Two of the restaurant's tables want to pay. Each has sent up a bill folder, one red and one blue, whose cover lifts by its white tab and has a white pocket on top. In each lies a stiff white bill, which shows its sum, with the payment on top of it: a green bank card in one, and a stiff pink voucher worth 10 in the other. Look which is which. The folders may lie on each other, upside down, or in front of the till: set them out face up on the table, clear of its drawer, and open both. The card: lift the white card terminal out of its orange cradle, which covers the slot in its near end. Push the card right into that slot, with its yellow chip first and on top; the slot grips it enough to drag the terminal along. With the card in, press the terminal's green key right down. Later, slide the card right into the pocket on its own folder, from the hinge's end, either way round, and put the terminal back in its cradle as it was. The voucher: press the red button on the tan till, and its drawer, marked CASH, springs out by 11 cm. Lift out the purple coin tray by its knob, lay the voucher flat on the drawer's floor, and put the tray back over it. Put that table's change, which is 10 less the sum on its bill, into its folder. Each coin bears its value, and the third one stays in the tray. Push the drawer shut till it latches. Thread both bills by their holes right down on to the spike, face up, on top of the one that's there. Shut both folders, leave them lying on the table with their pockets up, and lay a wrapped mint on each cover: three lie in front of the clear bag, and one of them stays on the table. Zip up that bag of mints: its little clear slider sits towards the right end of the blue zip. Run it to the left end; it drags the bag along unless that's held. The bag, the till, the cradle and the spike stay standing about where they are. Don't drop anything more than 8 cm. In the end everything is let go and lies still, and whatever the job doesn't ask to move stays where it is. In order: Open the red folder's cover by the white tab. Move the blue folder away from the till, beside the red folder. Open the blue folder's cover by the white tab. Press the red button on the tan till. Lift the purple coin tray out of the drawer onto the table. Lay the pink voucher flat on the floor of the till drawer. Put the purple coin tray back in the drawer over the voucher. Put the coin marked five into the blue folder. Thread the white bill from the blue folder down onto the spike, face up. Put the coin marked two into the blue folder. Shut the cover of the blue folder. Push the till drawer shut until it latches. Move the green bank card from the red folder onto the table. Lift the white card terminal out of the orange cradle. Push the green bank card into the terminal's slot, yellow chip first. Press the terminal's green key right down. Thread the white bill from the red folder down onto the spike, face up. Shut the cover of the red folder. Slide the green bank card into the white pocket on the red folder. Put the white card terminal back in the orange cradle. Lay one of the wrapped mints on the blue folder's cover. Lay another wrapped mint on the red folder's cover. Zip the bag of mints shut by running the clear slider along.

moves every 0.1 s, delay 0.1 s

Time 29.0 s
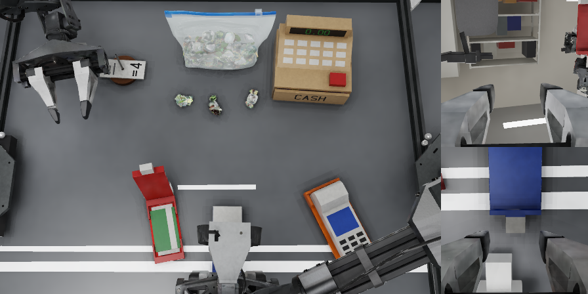C573 R502692250500597525600500500042 L437675314520516403598501521039

R501508495507500499500
R501508497507500499500
R500507499506500500500
R500504499504500500500
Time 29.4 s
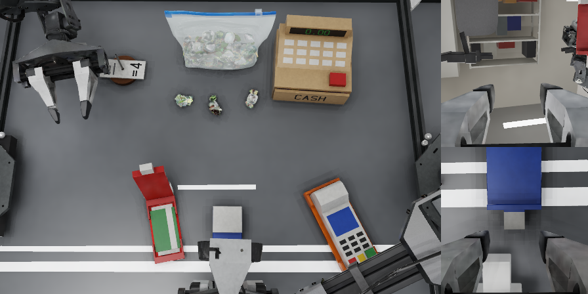C573 R502695248500595533600500500042 L437675314520516403598501521039

hold
hold
hold
R500500502
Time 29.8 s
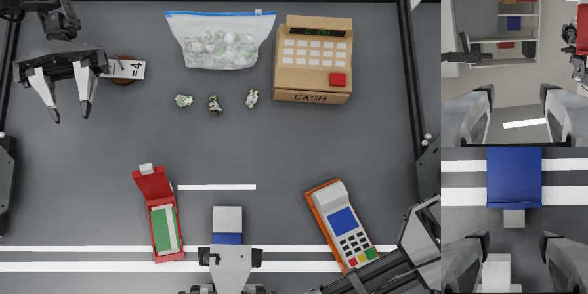C573 R502696247500594534600500500042 L437675314520516403598501521039

hold
hold
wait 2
R501511506500501499500
R502521512
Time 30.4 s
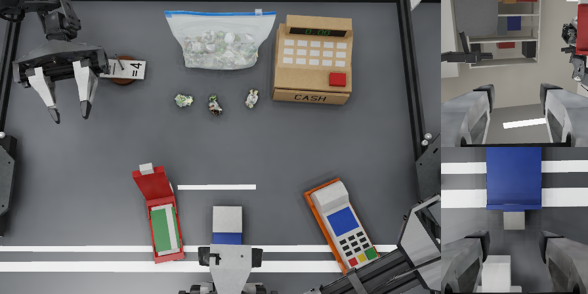C573 R503695248500594535600500500042 L437675314520516403598501521039

R502524514
R502522515
R502514511
R502508508
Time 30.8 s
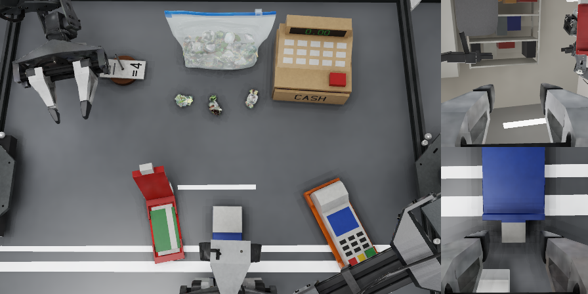C573 R503702250500594535600500500042 L437675314520516403598501521039

R502504503
R500500499
R500502499500500499460
R499501500500500500460
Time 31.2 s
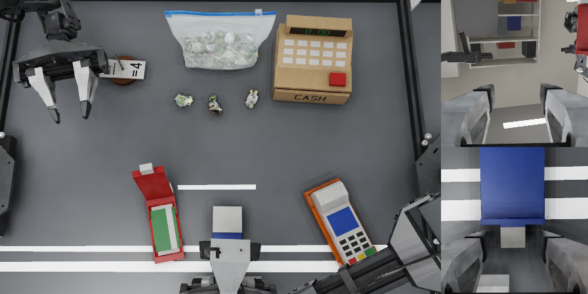C573 R503703250501594535600499500035 L437675314520516403598501521039

R500501500500500500472
R500500500500500500480
R500500500499500500480
R500501500500500500480
R500488503492500501490
R500476506484501501490
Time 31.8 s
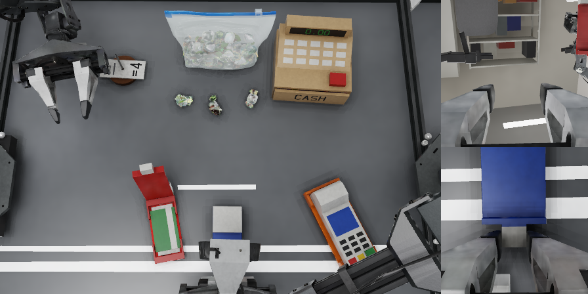C573 R503702250501594535600499500020 L437675314520516403598501521039

R499468508478502502490
R500468511477502501490
R499469512477502502490
R500471511477502501490
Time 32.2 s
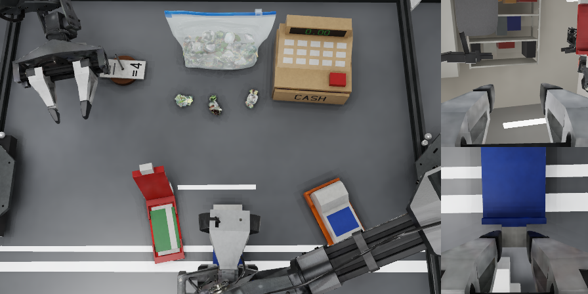C573 R503696251501599515600499500020 L437675314521516403598501521039

R500471510477501502490
R501473511477501502490
R501474513477502502490
R501474515477502501490
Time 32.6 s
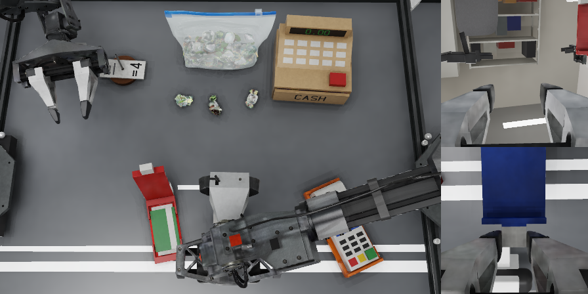C573 R503687255501599486600499501020 L437675314520516403598501521039

R500475516477502501490
R500476517477502501490
R502482517477502500490
R502487518476502499490
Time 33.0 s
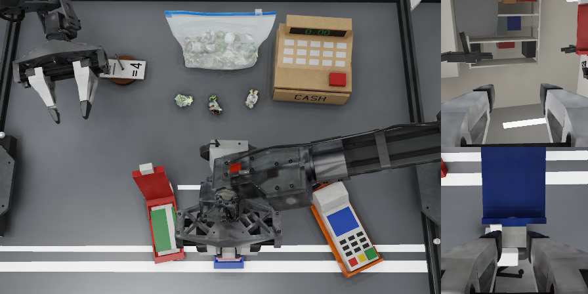C573 R503681260501593464600499501020 L437675314520516403598501521039

R500487520476502500490
R498486521476503500490
R498488521476503500490
R500489522476502499490
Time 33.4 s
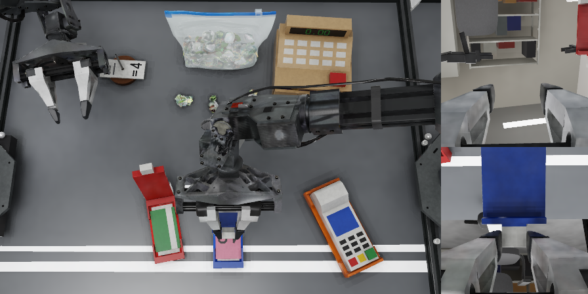C573 R503675266501580440600500501020 L437675314520516403598501521039

R500491522476502499490
R500493523476502499490
R500495523476502499490
R500496523477502499490
